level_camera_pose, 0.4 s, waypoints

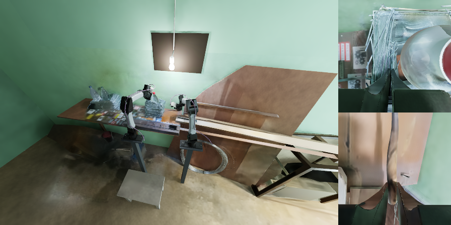R 120 845 1081, -41 82 40, 6 -41 91, 13. L -249 699 1126, 9 61 78, 95 19 -26, 2. Camera 934, 0 63 77, 100 0 0
R530711520459582540506459591013 L438675531509561578595519474002

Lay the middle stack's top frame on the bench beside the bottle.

R530711520459582539506459591000 L437666530508561579595519475000
